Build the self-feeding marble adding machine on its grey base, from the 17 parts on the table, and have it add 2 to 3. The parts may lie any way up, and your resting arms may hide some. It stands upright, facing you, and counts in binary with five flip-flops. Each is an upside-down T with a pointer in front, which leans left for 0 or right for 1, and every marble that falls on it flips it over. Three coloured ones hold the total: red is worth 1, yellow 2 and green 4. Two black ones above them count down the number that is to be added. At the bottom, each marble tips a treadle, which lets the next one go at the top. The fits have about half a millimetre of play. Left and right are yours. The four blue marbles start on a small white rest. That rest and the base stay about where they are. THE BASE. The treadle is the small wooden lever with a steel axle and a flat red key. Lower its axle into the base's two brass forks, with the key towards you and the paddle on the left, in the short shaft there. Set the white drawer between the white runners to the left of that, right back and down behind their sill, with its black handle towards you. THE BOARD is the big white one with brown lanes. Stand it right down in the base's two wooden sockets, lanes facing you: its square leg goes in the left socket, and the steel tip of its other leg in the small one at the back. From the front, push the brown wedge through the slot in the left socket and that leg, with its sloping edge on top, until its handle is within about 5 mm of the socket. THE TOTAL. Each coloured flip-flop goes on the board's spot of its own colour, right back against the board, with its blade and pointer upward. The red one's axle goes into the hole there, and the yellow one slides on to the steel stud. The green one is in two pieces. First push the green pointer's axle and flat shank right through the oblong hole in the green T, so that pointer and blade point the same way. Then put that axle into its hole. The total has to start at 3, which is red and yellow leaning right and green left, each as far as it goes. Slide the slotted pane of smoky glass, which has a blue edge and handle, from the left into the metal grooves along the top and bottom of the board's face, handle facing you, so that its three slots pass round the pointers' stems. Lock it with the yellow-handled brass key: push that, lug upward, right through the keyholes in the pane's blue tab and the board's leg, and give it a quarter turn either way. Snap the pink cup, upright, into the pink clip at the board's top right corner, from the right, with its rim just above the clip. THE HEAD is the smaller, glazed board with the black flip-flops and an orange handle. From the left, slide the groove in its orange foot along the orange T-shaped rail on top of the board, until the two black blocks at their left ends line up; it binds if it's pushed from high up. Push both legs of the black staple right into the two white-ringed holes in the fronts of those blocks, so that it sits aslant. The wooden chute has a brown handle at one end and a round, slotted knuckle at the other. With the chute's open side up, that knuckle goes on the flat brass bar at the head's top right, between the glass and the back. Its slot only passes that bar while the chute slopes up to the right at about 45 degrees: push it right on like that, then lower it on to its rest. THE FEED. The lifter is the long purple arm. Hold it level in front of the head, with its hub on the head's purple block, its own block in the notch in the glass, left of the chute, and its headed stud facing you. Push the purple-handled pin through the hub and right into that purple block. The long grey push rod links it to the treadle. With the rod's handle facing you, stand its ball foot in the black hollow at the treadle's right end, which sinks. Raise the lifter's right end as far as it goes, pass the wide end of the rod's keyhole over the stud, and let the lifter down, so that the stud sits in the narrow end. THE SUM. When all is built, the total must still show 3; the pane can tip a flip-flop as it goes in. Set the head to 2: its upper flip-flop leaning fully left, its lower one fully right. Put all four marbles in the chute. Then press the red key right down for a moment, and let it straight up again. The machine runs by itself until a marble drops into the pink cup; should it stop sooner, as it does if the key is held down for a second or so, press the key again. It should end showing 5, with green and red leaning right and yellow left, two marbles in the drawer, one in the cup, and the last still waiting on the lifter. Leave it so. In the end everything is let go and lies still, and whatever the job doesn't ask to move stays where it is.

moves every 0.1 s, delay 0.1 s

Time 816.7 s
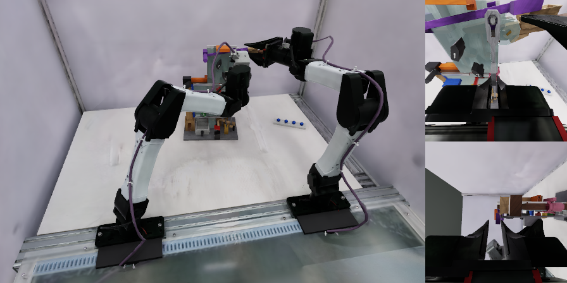C540 R529584484429499571500600502028 L518616482496498600600497504010

R500502501
R500503501
R500503501
R500503501
R500503501
R500503501
R500502501
R500502501
R500503501
R500502500
R500502500
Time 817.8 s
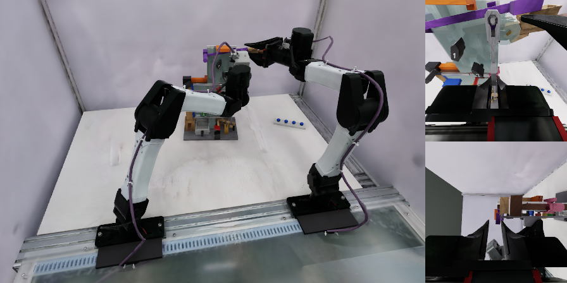C540 R529584484429498571500600502028 L518616482496498600600497504010

R500502501
R500502501
R500502501
R500502501
R500502501
R500502501
R500502500
R500502500
R500502500
R500502501
R500502500
R500502500
R500502501
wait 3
R500503500
R500504500
R500504500
R500503501
hold
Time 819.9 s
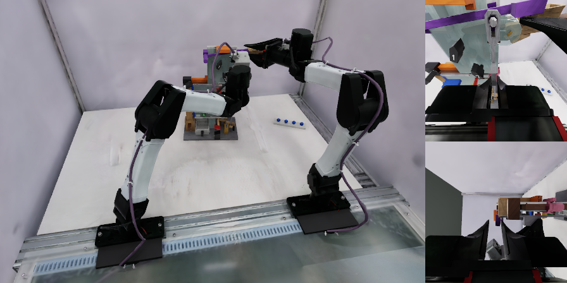C540 R529585484429499570500600501028 L519617482496498600600498504009

hold
hold
R501504501
R501506501
R501508501
R501508501
